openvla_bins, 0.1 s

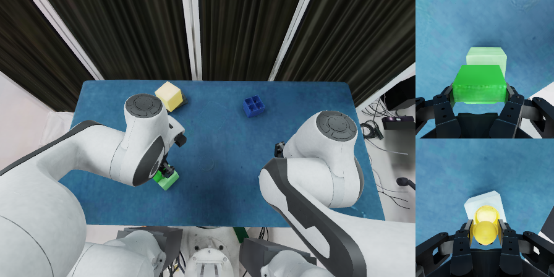R 236 99 697, 2 38 93, 36 86 -36, 33. L -161 89 710, -12 47 87, 72 64 -25, 59. Camera 826, -1 -36 -93

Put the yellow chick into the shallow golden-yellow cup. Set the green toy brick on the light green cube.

128 128 128 128 128 128 0 128 128 128 128 128 128 59
